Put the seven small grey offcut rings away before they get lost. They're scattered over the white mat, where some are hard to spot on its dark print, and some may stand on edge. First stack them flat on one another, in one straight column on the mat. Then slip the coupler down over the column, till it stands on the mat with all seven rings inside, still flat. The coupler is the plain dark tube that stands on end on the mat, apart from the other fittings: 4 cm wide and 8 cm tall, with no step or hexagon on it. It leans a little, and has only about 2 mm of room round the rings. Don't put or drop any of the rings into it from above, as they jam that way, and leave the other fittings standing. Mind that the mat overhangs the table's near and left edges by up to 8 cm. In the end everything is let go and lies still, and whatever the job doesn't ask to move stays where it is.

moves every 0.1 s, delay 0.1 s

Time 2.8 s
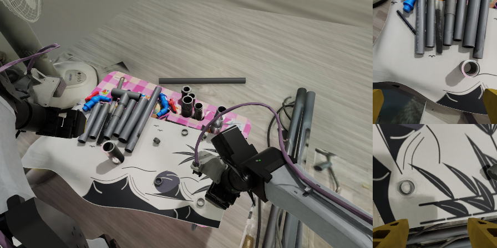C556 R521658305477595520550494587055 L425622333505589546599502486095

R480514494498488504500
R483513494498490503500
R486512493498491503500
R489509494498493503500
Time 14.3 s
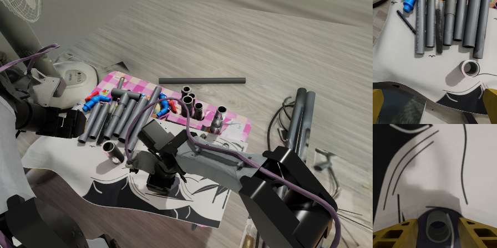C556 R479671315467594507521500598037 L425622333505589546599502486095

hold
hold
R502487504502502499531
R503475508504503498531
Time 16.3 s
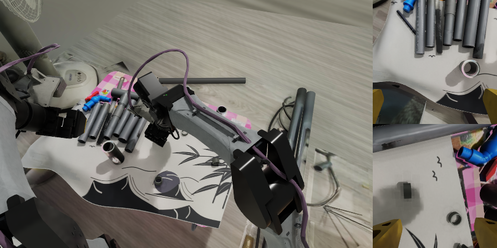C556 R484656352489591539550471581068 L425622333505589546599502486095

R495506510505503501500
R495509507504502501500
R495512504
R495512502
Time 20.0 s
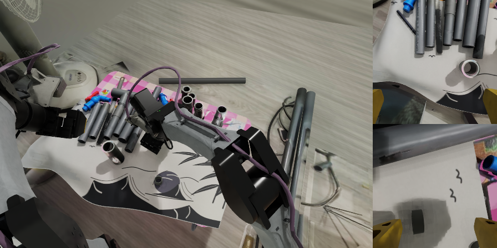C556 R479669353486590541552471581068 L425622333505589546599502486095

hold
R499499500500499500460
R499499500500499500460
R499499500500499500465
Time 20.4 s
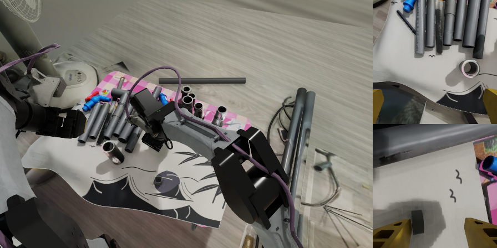C556 R479669353486590541552471581039 L425622333505589546599502486095

R500499500500499500486
R500499500500499500492
hold
hold
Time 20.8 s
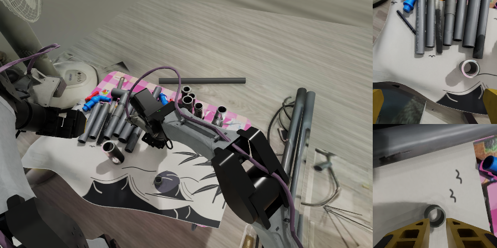C556 R479669353486590541552471581015 L425622333505589546599502486095

hold
R500499500500500500528
R500499500500500500528
R500499500500500500516
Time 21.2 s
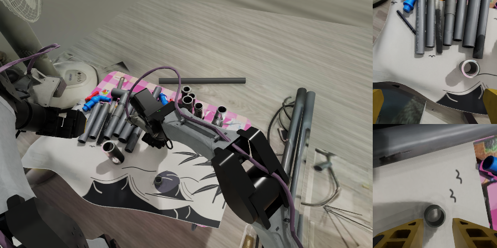C556 R479669353486590541551471581034 L425622333505589546599502486095

hold
hold
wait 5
R504487502499500501512
R508476503497501501512
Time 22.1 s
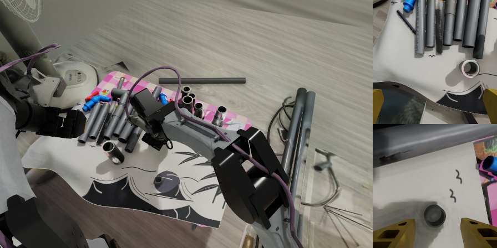C556 R479669353486590541551471581045 L425622333505589546599502486095

R519461508492502504506
R527448514489503507500
R525469512485504509500
R517498503481503510500
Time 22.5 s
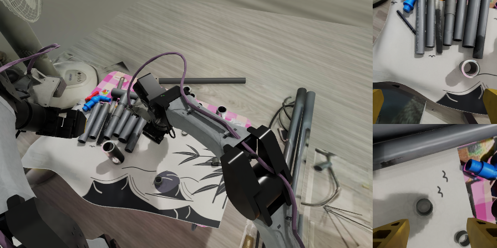C556 R481658356482591537554478581054 L425622333505589546599502486095

R501526489482499507500
R491537482484497504500
R488527484489498504500
R489516489494499504500
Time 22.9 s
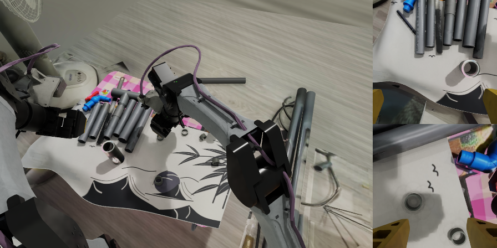C556 R484662358477594525556492583054 L425622333505589546599502486095

R490512492496500504500
R491512495497500503500
R493510497498501502500
R494510497498501502500
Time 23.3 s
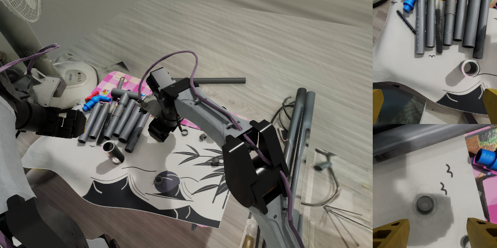C556 R482665355475594521555496584054 L425622333505589546599502486095

R494511497498501502500
R495511497498501502500
R494511497498501502500
R494511497497500502500
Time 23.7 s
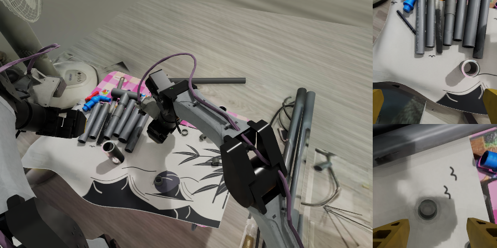C556 R481666355474594521555496584054 L425622333505589546599502486095

R495510497497501502500
R496508497
R497504498
R497503498
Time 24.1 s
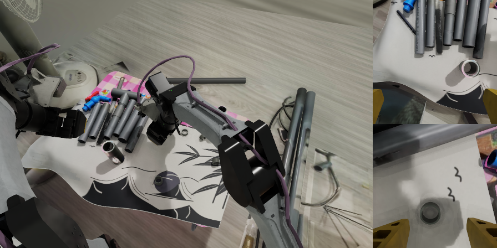C556 R480668355474594520555498584054 L425622333505589546599502486095

R497503498
R497503498
R497503498
R497503498
R497503498
R497503498
R497503498
R498503499
R499503499
R500502500
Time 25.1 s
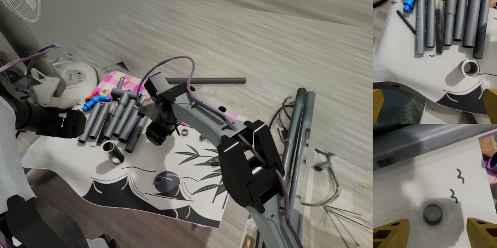C556 R480669354473594519555499583054 L425622333505589546599502486095

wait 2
R499504499
R498507499500499500500
R498508499
R497509498
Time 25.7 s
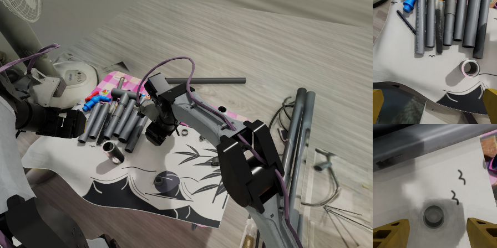C556 R479669354472594519555499583054 L425622333505589546599502486095

R497510498499499501500
R498509498
R498509499
R499507500
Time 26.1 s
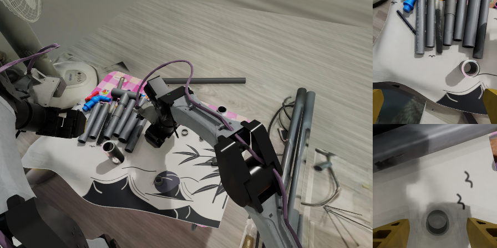C556 R478672354472594518555500584054 L425622333505589546599502486095

R499506500
R500505500
R500503499
R500503499
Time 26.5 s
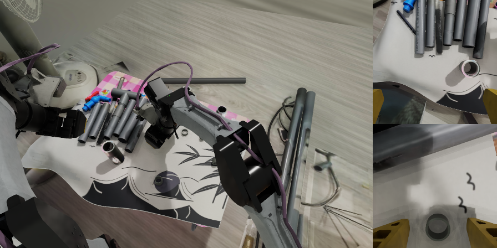C556 R478673354471594518555500584054 L425622333505589546599502486095

R501503499
R501503499
R501503499
R501502499
R501502499
R501502499
R501502499
R501502499
R501502499
R501502499
R501502499
R501502499
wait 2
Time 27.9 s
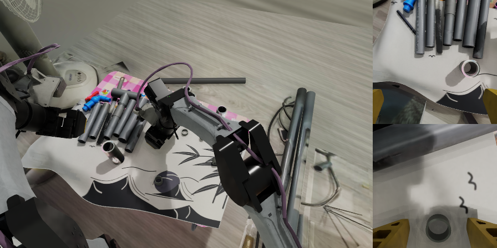C556 R478674354471594518555501584054 L425622333505589546599502486095

hold
hold
R500500500500500500460
R500500500500500500460
R500500500500500500478
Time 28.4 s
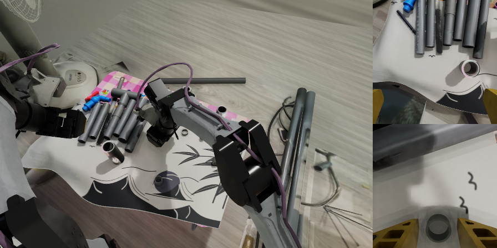C556 R478674354471594518555501584028 L425622333505589546599502486095

R500500500500499500493
R500500500500500500493
R500500500500500500493
R502487497501498499490
R504475494502497498490
R510464476503493496490
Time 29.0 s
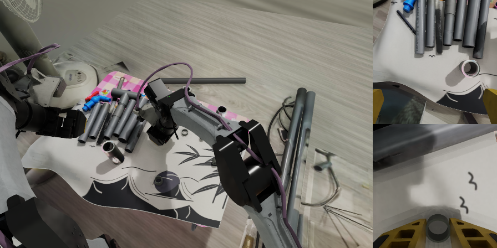C556 R478674354471594518554501584021 L425622333505589546599502486095

R516453459504488494490
R516449450505486494490
R510447457508485498490
R508455463508486499490
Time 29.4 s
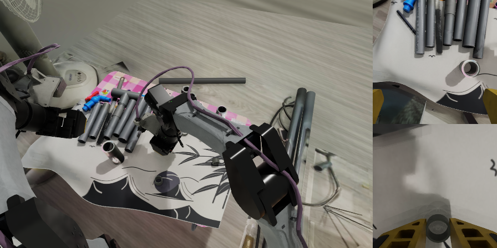C556 R482668340475596513546500589021 L425622333505589546599502486095

R508469475506490499490
R506476474505490500490
R505478469505490500490
R504478468505490501490
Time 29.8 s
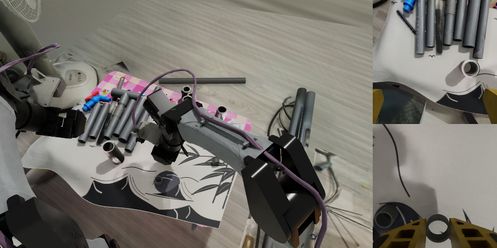C556 R485663330475596511536498593021 L425622333505589546599502486095

R497479473505490503490
R492483482505491505490
R492489485504493505490
R492493490503494505490
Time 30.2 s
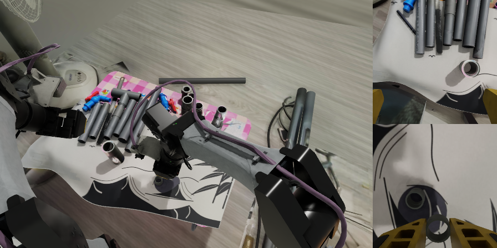C556 R485663320474596509528499596021 L425622333505589546599502486095

R491492494503496505490
R490490499504497506490
R491488501504498505490
R492490500504498504490
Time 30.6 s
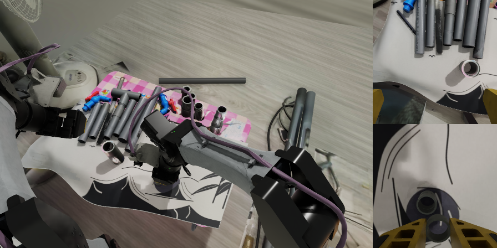C556 R483665317473596507525500597021 L425622333505589546599502486095

R493491500503498504490
R494493499502499504490
R494494499502499503490
R494495499502499503490
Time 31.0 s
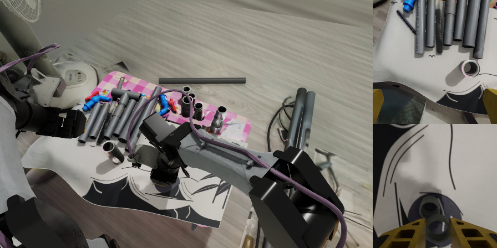C556 R482666317471595508524499597021 L425622333505589546599502486095

R495494499502499503490
R497494499
R498493500
R498492501
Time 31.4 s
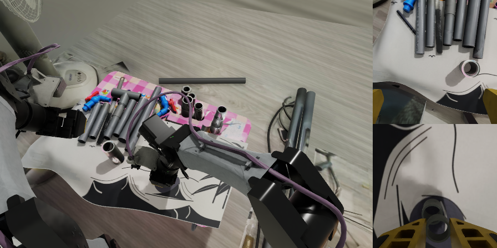C556 R481667316470595508523499597021 L425622333505589546599502486095

R498492501
R498492500
R498492500
R499492500
R499492500
R499492500
R499492500
R499492500
R499493500
R499493500
R499493500
R499493500
R499493501
R499494501
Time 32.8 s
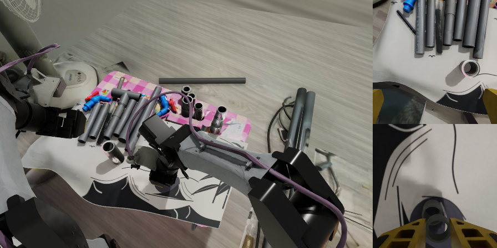C556 R481666316469595508523499597021 L425622333505589546599502486095

R499495501
R499496500
R499496501
R499496500
R499496501
R499496501
R499496501
R498497500
R497499499500499501490
R496502498
R495504498500499502490
R496506498
